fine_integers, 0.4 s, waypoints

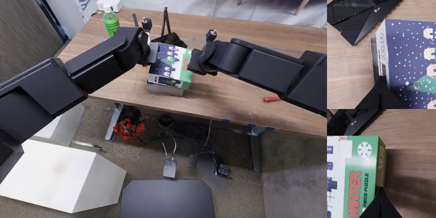R 637 -95 107, 52 25 -81, -6 -94 -33, 0. L 660 70 122, 45 -23 -86, -27 -96 11, 0. Base. Camera 219 24 516, 50 0 -87, -1 -100 0
63706,-9453,10700,-27258,2121,-7591,0,66039,7043,12198,28499,-3469,7308,0,0,0,0

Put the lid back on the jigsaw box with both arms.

64412,-8839,9029,-27400,1957,-7595,0,66508,7714,10251,28438,-3301,7151,0,0,0,2
